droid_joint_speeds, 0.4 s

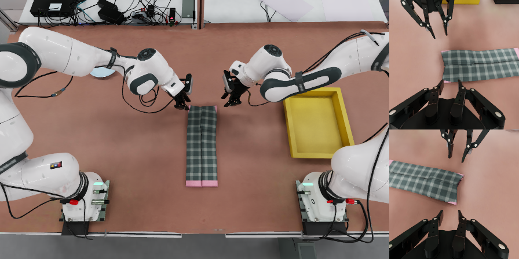R joints -31 54 65 -126 -49 150 -40, 417 -121 79, -13 41 -90, 97 23 -3, 44. L joints 15 43 -57 -126 32 156 36, 392 69 94, -11 -40 -91, -99 11 7, 44. Camera -101 26 1038, 36 1 -93, 0 -100 -1

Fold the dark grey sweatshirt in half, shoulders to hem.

[0.16, -0.01, -0.06, 0.06, 0.02, 0.05, 0.08, 0.51, 0.01, 0.04, -0.01, 0.05, 0.05, -0.06, 0.18, 0.51]
